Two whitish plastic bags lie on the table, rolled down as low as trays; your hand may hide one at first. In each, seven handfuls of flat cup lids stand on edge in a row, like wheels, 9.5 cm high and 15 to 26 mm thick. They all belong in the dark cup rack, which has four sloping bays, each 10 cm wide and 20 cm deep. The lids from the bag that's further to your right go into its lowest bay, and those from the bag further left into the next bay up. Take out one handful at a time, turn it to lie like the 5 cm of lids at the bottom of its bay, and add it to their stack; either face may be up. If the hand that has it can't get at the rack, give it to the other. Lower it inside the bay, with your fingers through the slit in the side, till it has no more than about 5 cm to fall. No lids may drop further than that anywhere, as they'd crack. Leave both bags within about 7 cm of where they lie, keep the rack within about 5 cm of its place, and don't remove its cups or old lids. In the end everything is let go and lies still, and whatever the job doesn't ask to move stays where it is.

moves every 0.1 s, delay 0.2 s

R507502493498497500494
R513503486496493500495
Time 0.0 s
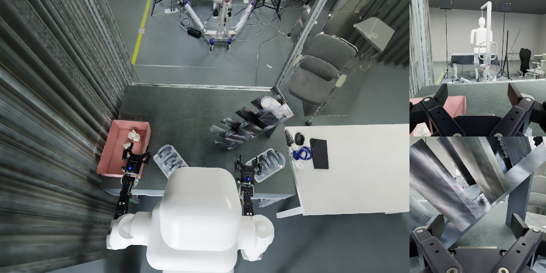C564 R563767355513496599599498487089e557754237 L414754366518486597402501518089e405750249

R522505479494491498486
R525505475493489498489
R524505476494490498493
R524504477494490498488
R525504477493489499489
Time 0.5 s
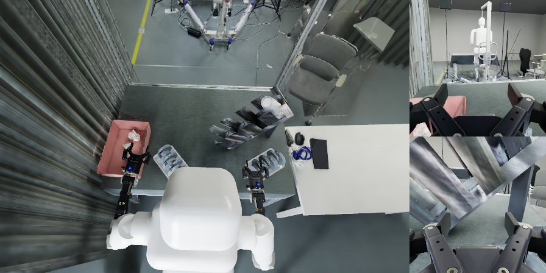C564 R572769345496506600600498504074e570748230 L414754366518486597402501518089e405750249

R525504479494490498493
R526503481493489498488
R529502480492488499489
R527501484494491498493
R526501490494491498488
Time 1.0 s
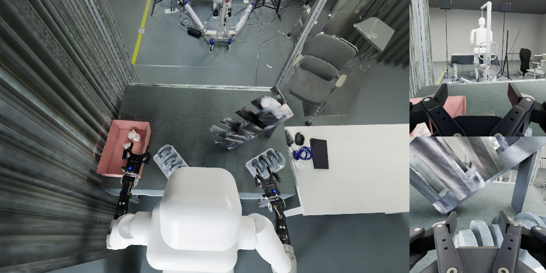C564 R585770334475517595597499525055e587737225 L414754366518486597402501518089e405750249

R525499495494490499489e537470514
R524497498495491498493e537468517
R515500497496493498500
R508506500496495499489
R503510503496495500489e515488518
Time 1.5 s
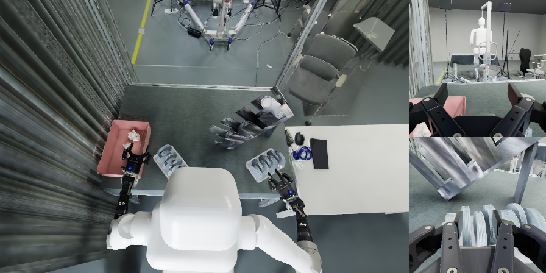C564 R596770330462526589592500540043e602725230 L414754366518486597402501518089e405750249

R502508505498495500493e516486520
R502507503498495498500
R501506503498496499500
R501506503498497500500
R502506503498497500500e510489516
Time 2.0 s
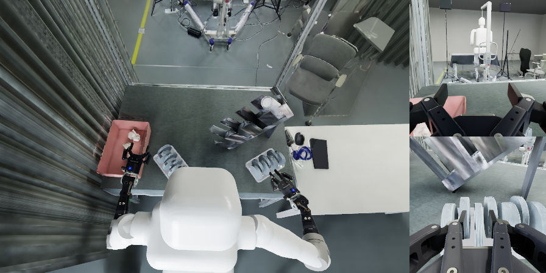C564 R597774331454531584588502547033e608720237 L414754366518486597402501518089e405750249

R502505503498496499500e511487518
R502503502498497498500
hold
hold
hold
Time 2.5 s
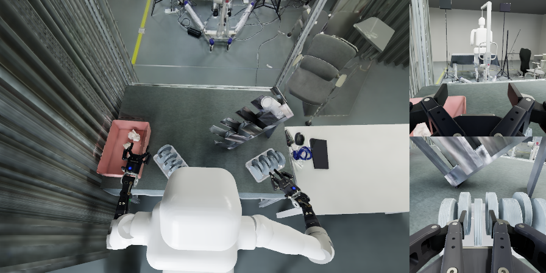C564 R598776332451533581586503551033e610719242 L414754366518486597402501518089e405750249

hold
R500505502
R498510503
R495517506
R494523508e494513517
R494522510e494512519
R495519509
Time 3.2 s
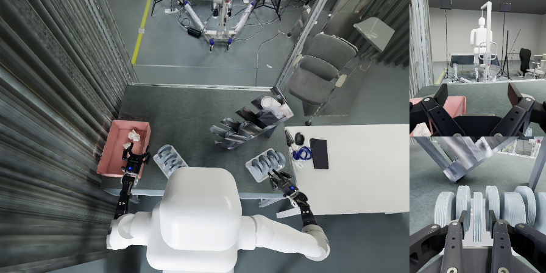C564 R596784333451534580586503551033e608722245 L414754366518486597402501518089e405750249

R495512507
R496507504
R499503502501500500467
R499501500501500501467e503497504
R499500500500500501479e503496503
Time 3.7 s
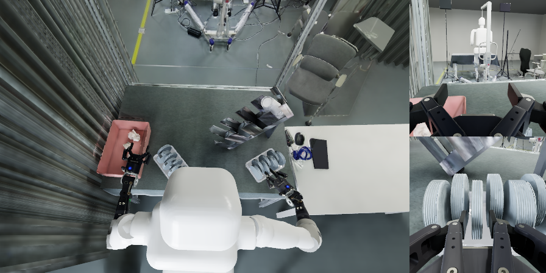C564 R596789336451533581586503551021e606726251 L414754366518486597402501518089e405750249

R501501500499500499489
R500500500500500499489
R500500500500500500489
R500494500
R500487500
